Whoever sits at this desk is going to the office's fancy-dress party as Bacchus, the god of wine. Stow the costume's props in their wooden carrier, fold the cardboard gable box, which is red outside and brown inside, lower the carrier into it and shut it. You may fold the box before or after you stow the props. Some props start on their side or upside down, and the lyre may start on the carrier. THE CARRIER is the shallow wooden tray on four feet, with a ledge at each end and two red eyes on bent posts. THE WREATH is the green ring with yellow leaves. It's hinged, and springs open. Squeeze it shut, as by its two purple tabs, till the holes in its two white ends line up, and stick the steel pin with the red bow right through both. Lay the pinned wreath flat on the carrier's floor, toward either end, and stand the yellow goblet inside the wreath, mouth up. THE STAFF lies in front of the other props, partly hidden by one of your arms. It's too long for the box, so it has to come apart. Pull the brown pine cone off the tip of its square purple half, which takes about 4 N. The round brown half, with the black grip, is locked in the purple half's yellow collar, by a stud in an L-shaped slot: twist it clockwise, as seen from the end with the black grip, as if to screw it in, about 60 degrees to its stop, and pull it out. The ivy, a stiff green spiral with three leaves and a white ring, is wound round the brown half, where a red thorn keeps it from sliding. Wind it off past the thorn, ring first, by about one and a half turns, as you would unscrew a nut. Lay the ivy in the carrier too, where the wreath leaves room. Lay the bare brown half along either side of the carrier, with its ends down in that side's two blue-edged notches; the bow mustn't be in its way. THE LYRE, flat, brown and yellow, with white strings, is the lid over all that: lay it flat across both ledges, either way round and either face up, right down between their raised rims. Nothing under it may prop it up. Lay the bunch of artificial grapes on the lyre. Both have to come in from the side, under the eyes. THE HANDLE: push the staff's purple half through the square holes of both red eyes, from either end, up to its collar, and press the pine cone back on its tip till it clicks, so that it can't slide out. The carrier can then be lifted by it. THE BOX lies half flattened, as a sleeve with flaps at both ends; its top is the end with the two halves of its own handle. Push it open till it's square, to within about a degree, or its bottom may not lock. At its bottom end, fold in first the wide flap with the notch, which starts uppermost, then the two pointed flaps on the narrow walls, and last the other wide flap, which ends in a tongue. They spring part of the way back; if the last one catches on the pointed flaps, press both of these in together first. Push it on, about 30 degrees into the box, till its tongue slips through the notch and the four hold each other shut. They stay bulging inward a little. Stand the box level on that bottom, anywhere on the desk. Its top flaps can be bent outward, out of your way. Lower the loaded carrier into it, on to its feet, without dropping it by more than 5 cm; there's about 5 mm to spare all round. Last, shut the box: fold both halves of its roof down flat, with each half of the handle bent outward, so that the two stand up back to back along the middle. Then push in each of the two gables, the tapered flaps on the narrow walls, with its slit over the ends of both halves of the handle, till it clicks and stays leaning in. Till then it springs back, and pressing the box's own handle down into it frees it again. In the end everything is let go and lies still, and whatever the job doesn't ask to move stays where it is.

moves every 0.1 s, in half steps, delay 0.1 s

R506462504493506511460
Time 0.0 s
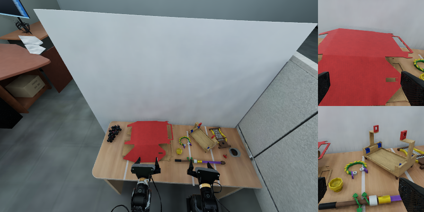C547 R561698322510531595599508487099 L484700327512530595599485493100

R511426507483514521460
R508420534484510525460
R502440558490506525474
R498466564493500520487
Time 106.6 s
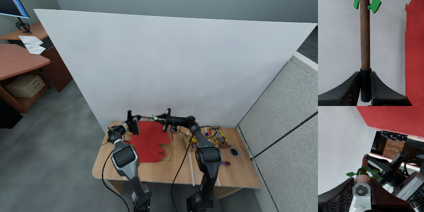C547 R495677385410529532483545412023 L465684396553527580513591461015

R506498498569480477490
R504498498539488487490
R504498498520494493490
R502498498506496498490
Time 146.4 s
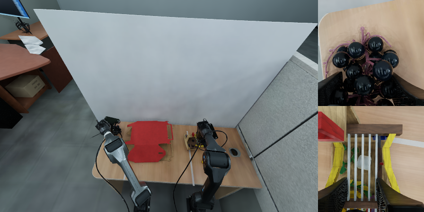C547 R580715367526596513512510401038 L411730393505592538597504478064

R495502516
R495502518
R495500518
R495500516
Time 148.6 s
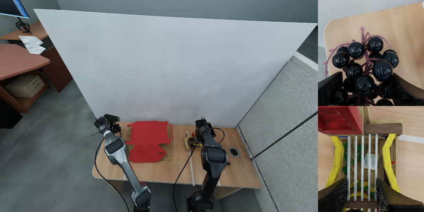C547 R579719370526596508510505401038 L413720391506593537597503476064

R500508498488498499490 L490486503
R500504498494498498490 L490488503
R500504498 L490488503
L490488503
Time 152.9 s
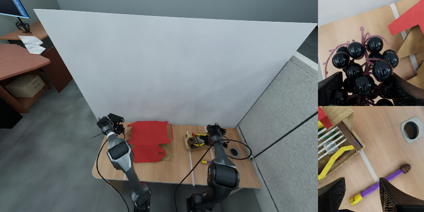C547 R592703349531595509584477451047 L426709382507593537593507465064

R514496495496478496500 L561484476502516504490
R516496495496476496500 L564484474502518504490
R517496491494472494500 L576480465500520504490
R514496495496478496500 L559486476500516504490
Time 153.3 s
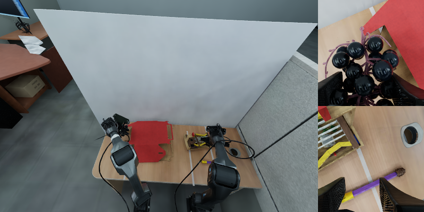C547 R594703348531595508589473464047 L436705377508592538589510456064

R516496495496476496500 L561488476500516504490
R518494495496474496500 L568490471500516504490
R518494493494472496500 L580490465498520504490
R514496495496478496500 L560494474498516502490
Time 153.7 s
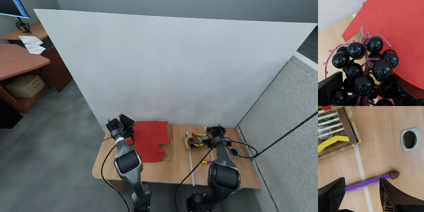C547 R596703346531595507593471478047 L446700373509592538585513449064

R512496495496478496500 L560496474498516502490
R514496493496476496500 L568500469498518500490
R517496491494472496500 L584500462496520500490
R516496493496478496500 L566502471496516500490
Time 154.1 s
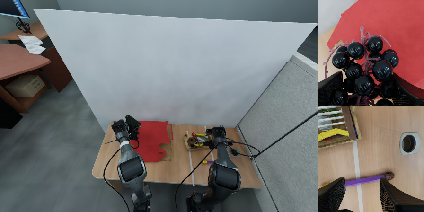C547 R597703345531595505595469491047 L456698369511592538580515441064

R514496495496478496500 L568506471494516498490
R514496493496476496500 L574510469494518498490
R517496491494472496500 L586510464494520498490
R516496495496478496500 L566512471494516498490
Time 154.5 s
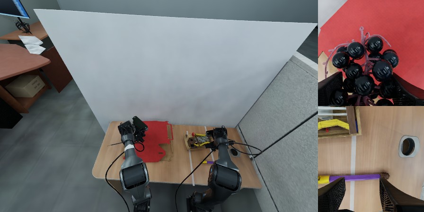C547 R599704343531595504595468505047 L467696365515592537573515433064

R514496495496476496500 L566514473492516497490
R514496493496476496500 L572516473492516497490
R517496491494472496500 L588518468492520497490
R514496495496478498500 L566516473492514499490
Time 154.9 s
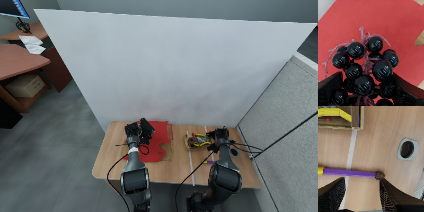C547 R601704341531595503593469519047 L479696361519592534566514426064

R514496495496476498500 L567516475492514499490
R516496493496476496500 L572514475494516498490
R515496491494472496500 L586514470494520498490
R512496495496478498500 L565514476494514498490
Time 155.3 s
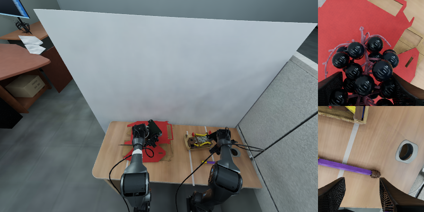C547 R603704340531595502589470533047 L491697358523593530558512419064

R514496495496478498500 L565512480494512498490
R514496493496476498500 L571508479496514498490
R515496491494472496500 L585506476496518498490
R512496493496478498500 L565506482498512498490
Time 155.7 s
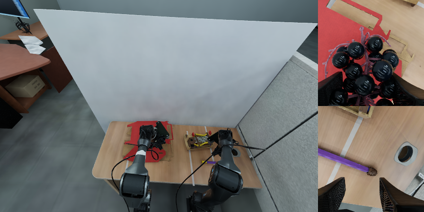C547 R605704338531595501584472546047 L502697355526593527550511414064

R512496493496478498500 L565504484498512498490
R513496491496476498500 L571500485500512496490
R513496491494472498500 L583496484500516496490
R510498493496478498500 L566496492502512496490
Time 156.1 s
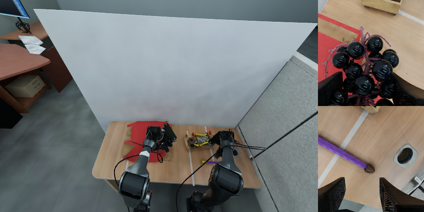C547 R606704336532595500577474558047 L513696351530592524542509410064

R510498495496478498500 L567498489500512496490
R512498493496476498500 L573500487498512496490
R515498491494472498500 L587500482498514496490
R512498493496478498500 L565502488498510498490
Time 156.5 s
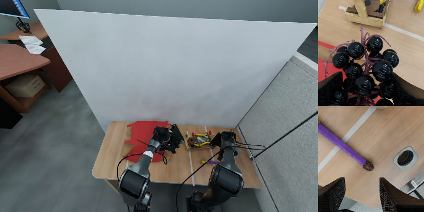C547 R608704334531595499569478569047 L524694348534592521535509407064

R512500495496478498500 L567504487498512498490
R514502495496476498500 L573506487498514500490
R518502493494472498500 L587506484496516502490
R514502495496478498500 L567506487496512502490
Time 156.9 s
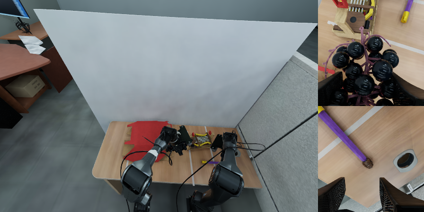C547 R610704333532595498559482578047 L536693346536591518527508404064

R514504497496478498500 L567510487496512504490
R518508497494476498500 L571512483496514506490
R522510497492472499500 L585514480496516506490
R518510497494478498500 L563514484496512506490
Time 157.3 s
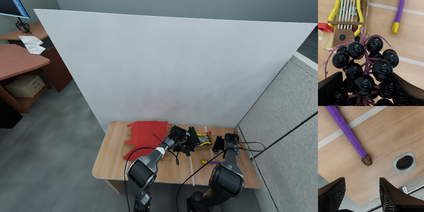C547 R612705332532595498549485586047 L547693344536592515519509402064

R520516499494478498500 L565518490496510506490
R524520500492476499500 L572524493497508508490
R528524500490470499500 L586526494497510508490
R522520501492476499500 L566524496496508506490
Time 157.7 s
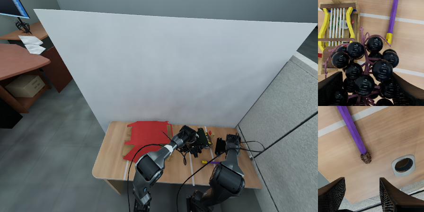C547 R615707331532595498537489592047 L559694343535593512512509401064

R524522502494476498500 L560534502496504504490
R528526504492476499500 L565544510
R532532504492472499500 L571550513498500500490
R526526504494478498500 L559542510
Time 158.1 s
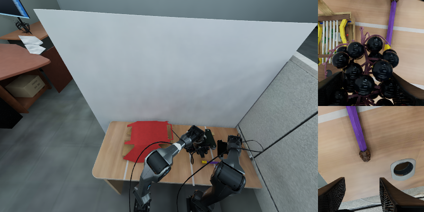C547 R619710331533594497525494597047 L569699344533594510510507401064

R524522504496480498500 L551540513
R520522503496482498500 L545536513500498496490
R520520503496484498500 L543536515
R516520503496486500500 L537534512498496496490
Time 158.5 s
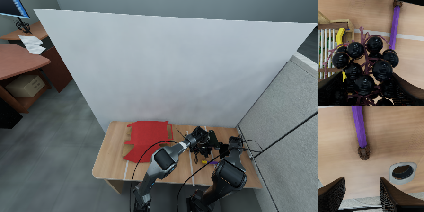C547 R622713331534594498515497599047 L575704346534593510510507401064

R514516501496488500500 L535528508
R512514501498490500500 L530524504
R512510503500492498500 L528522502
R512510505500492498500 L526520502498498494490
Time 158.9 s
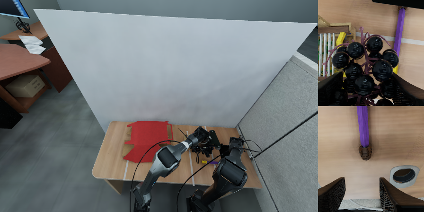C547 R623715331533594497510500600047 L578707348534593510511507401064

R512510503500494498500 L526520502498498494490
R512510503500494500500 L526520502
R510508503 L522518501
R508506503 L518514499
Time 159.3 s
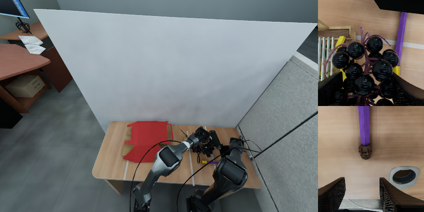C547 R624716331533594496507501600047 L580709348536593510512506401064

R506502506 L514510497
R506502506 L514508497
R504502506 L514510495
R504502506 L514510495
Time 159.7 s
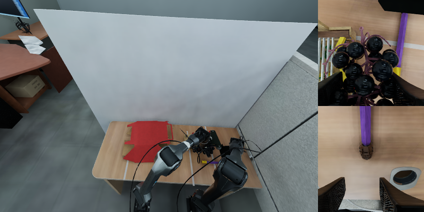C547 R624716331533594497507501600047 L581709348536593510512506401064

R504502506 L510510495
L506506498
hold
hold
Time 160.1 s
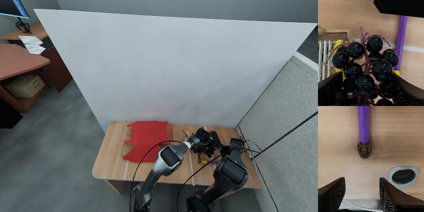C547 R625716331534594498506500600047 L582710348537593510512506401064

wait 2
L499500520
L501500540502500498490
L496500554
L488502561
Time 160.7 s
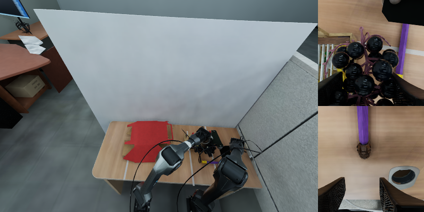C547 R625717332534594498506500600047 L584710352538592510512506401064

L484502559
L483504549
L485502539
L488502523
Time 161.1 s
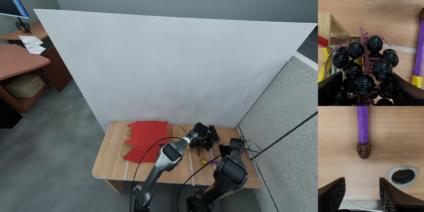C547 R625716332534594498506500600047 L583711361539592511513506401064

L489500519
L489500517
L489500519
L487502521
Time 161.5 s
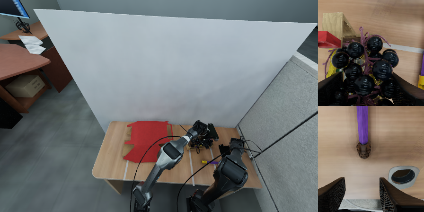C547 R625716332534594498506500600047 L583711364539592511513506401064

L485502519
L487502519
L487502513
L489500509
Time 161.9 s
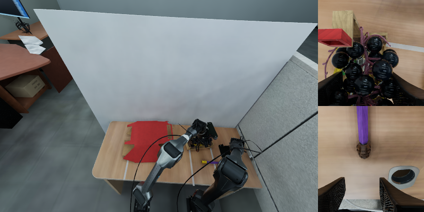C547 R625716332534594498506500600047 L582711366538592510512506401064

L490500507
L490500507
L490500507
L488500507
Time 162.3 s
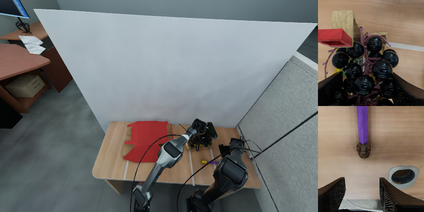C547 R625716332534594498506500600047 L582711366538592510511506401064

L490500507
L492498505
hold
hold
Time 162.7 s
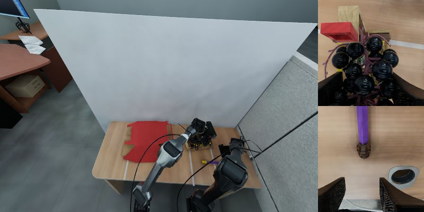C547 R625716332534594498506500600047 L581711367538592510512506401064

L502500496
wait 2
L496502502
L492506507502502498490
L492508507
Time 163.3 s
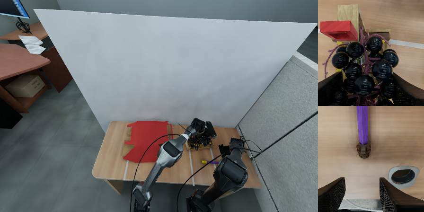C547 R625716332534594498506500600047 L580711367538592510512506401064

L494512504
L498510504
L500506502
hold
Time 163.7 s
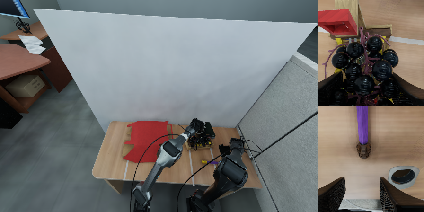C547 R625716332534594498506500600047 L580713368538592509511506401064

hold
hold
L500500500500500496524
L500500500500500498524
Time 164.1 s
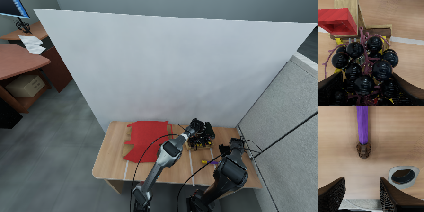C547 R625716332534594498506500600047 L580713368538592510511506401068

L500500500500500498517
hold
hold
hold
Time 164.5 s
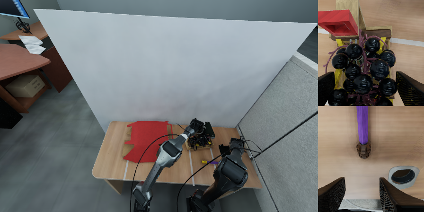C547 R625716332534594498506500600047 L580713368539591510511506401085

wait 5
R486524499500498500491 L498480500500500500509
R472546500500498500491 L496460498500500500509
R464564500500498500495 L490436495508500501505
R466568500 L483418491518500501500
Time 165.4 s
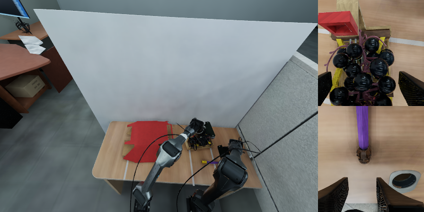C547 R622722331533594498506500600039 L579710367539591510510506401094

R482554501 L469418480514500497500
R494538500 L460428467504500496500
R502526500 L459442461495500492500
R504524500 L455450455491500491500
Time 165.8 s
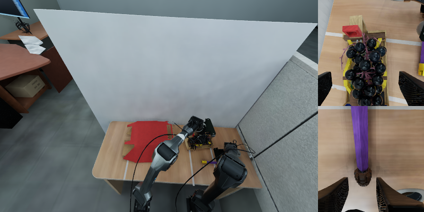C547 R621728332534594499506499600038 L574696364542589515511512401094

R504526498 L449454451487500489500
R504526496 L448456449487502489500
R502518494 L444474444485502487500
R500512494 L440490440485502487500
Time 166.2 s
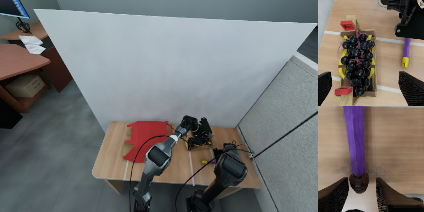C547 R621732332534594499505499600038 L565688356549587510512505401094

R498506494 L442502442485502487500
R497506492 L448520449487502487500
R498506494 L453534455489500485500
R497506492 L457542459491500487500
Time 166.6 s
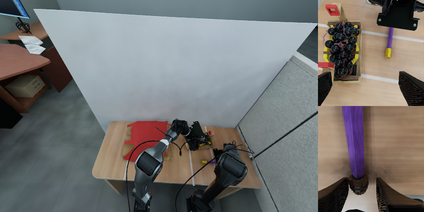C547 R621732332534594499505499600038 L555691347555583503512495401094

R498504494 L472530474493500490500
R498502496 L481524479495500492500
L483522483495500492500
L483524481495500492500
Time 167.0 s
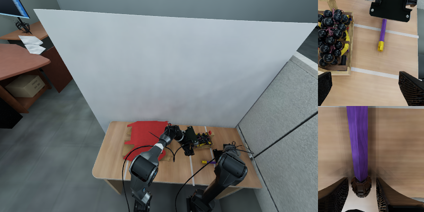C547 R621733331534594498505500600038 L550696342559581500512491401094

L485522483496502494500
L487518487
L489514491
L491514491498500496500
